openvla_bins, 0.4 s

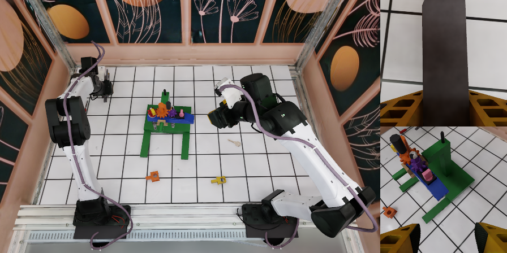R 86 -52 783, -59 -9 81, 69 -59 43, 51. L -386 -163 1130, -4 0 100, 99 -11 4, 28. Camera 967, 1 -49 -87

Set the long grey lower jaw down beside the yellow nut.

122 123 117 144 131 104 141 152 129 101 133 144 147 0
